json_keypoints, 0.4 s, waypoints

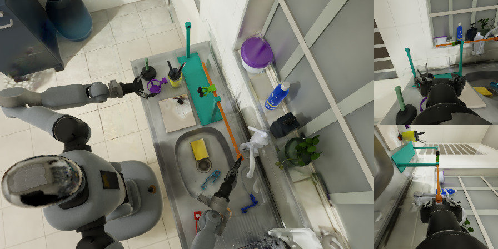R 618 -58 311, 70 71 0, 0 0 100, 26. L 374 445 207, 98 -2 -22, -4 -99 -11, 101. Camera 347 -166 1444, 8 28 -96, 96 -29 0
{"right": {"points": [533.6, -143.3, 310.7, 617.6, -57.6, 288.0, 617.5, -57.5, 334.0]}, "left": {"points": [257.0, 447.0, 233.7, 371.4, 384.7, 200.6, 376.6, 505.1, 213.8]}}

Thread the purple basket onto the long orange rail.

{"right": {"points": [533.6, -143.4, 310.6, 617.5, -57.7, 300.8, 617.5, -57.7, 320.8]}, "left": {"points": [204.1, 472.0, 128.3, 329.1, 427.1, 106.9, 313.9, 547.8, 110.8]}}
